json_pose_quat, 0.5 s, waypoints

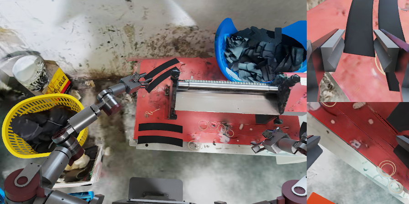R 319 -470 142, 32 0 -95, 61 -76 21, 82. L 669 84 30, 59 -54 -60, -68 -74 -1, 35. Camera 58 25 1250, 35 1 -94, 5 -100 0
{"right": {"position": [0.319, -0.470, 0.142], "rotation": [0.056, 0.926, 0.340, 0.152], "gripper": 0.082}, "left": {"position": [0.669, 0.084, 0.030], "rotation": [0.159, 0.833, -0.326, 0.417], "gripper": 0.035}}

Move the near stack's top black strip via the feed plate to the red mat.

{"left": {"position": [0.668, 0.081, 0.026], "rotation": [0.160, 0.831, -0.327, 0.420], "gripper": 0.023}}
